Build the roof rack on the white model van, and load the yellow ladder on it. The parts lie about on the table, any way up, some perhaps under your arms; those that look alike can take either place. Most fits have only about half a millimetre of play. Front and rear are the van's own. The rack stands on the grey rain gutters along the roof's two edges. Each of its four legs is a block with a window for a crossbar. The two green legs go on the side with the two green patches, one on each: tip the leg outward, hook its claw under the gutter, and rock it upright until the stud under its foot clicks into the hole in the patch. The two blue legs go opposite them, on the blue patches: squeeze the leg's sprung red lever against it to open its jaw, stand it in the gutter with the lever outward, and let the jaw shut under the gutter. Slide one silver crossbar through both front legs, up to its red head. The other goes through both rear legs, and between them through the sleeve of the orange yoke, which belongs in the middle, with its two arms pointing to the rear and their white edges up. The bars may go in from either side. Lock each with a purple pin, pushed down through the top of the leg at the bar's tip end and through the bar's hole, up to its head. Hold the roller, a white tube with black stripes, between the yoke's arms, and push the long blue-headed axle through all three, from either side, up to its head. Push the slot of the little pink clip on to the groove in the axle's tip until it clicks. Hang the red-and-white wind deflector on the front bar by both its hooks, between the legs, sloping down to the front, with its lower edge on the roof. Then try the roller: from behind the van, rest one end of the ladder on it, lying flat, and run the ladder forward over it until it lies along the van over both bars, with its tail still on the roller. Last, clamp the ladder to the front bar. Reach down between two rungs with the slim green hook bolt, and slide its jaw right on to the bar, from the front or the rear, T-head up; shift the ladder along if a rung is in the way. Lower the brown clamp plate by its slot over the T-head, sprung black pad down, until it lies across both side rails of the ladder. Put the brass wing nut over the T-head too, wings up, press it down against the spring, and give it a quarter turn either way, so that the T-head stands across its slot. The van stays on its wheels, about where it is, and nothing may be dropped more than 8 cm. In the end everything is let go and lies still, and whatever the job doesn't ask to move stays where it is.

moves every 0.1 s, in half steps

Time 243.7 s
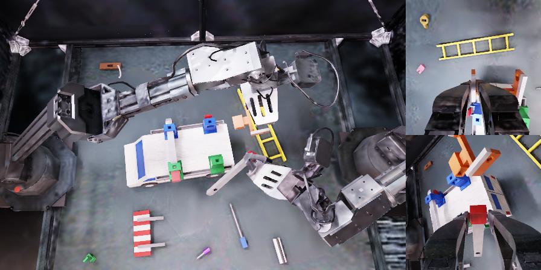C571 R529656292464558573576563487019 L533653322522597513482490598005

R466502461521484489490 L468542453480500522495
R464504460523484489490 L459544449482500524495
R466504463521486489490 L455542450484500525495
R474496471514490495490 L468514461488502514495
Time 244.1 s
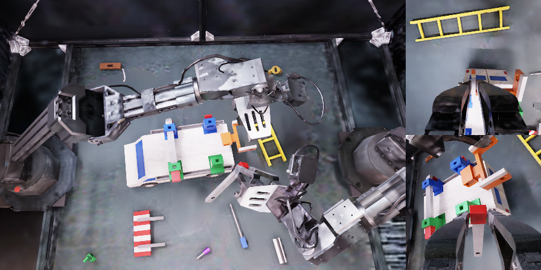C571 R525660287464553577583556501019 L527665316505600504481497598005

R477494476511492499490 L476496471493502504495
R479496478511492499490 L479494478496502501495
R479496478511492497490 L480496483496502499495
R481494479511492499490 L484494482496502499495
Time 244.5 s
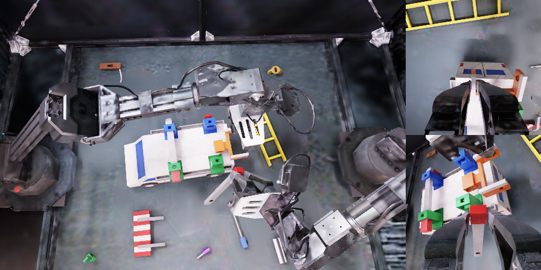C571 R522662286464550579585552506019 L523669313500600501482499598005

R482492481508494500490 L487490486
R484490482506494501490 L489486485499502498495
R485488484504496501490 L493484488
R485486484503496503490 L493480488
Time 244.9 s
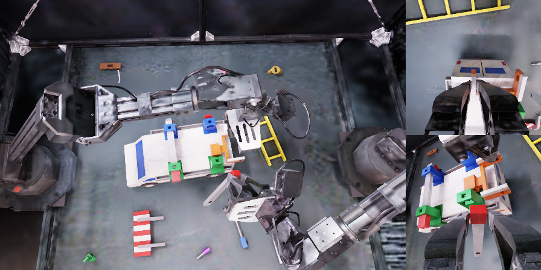C571 R521663284464548580587549510019 L521673312498600500482499598005

R487486485503496503490 L494480490497502495495
R487486485505496503490 L494478490
R487486485505496503490 L494480490497502495495
R489486485503496503490 L494478492
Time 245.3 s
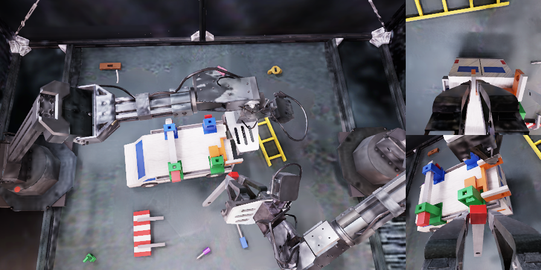C571 R520664283464546581587547512019 L520674311497600499482500598005

R491484487 L498474493
R492482490501496506490 L498476493
R493482488501496506490 L499474494
R493482488501496506490 L499474494
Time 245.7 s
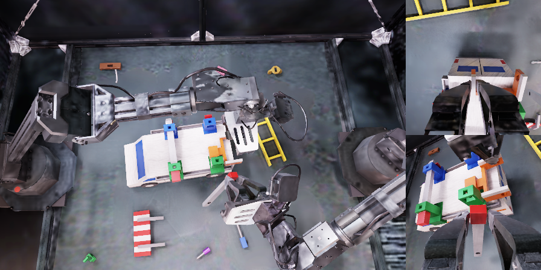C571 R519664283464546581587547513019 L520674311497600499482500598005

R493482488 L499474494
R494484492 L499478496
R497488495 L499486496
R499490498 L498494500
